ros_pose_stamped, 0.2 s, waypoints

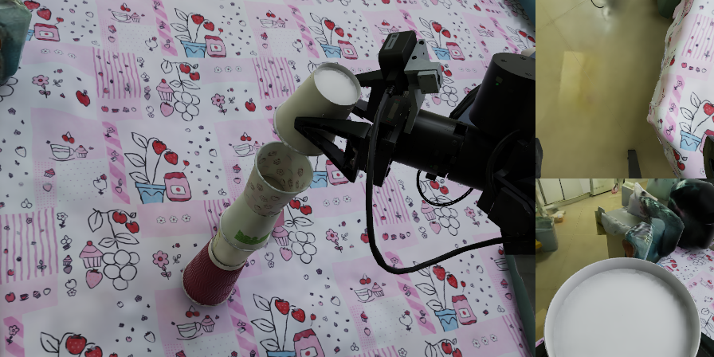R 293 -167 450, 81 50 -31, 54 -84 5, 61. L 269 277 322, 46 1 -89, 3 -100 0, 98. Camera 76 199 846, 32 -53 -79, -50 -80 33
right_pose: {position: {x: 0.2928, y: -0.1668, z: 0.4502}, orientation: {x: -0.772, y: -0.244, z: -0.568, w: 0.147}}
right_gripper: {position: 0.0609}
left_pose: {position: {x: 0.2689, y: 0.2773, z: 0.3217}, orientation: {x: -0.971, y: -0.015, z: -0.239, w: 0.001}}
left_gripper: {position: 0.0982}

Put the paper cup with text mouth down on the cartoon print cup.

right_pose: {position: {x: 0.2910, y: -0.1630, z: 0.4247}, orientation: {x: -0.791, y: -0.230, z: -0.546, w: 0.154}}
right_gripper: {position: 0.0599}
left_pose: {position: {x: 0.2690, y: 0.2773, z: 0.3219}, orientation: {x: -0.971, y: -0.014, z: -0.239, w: 0.002}}
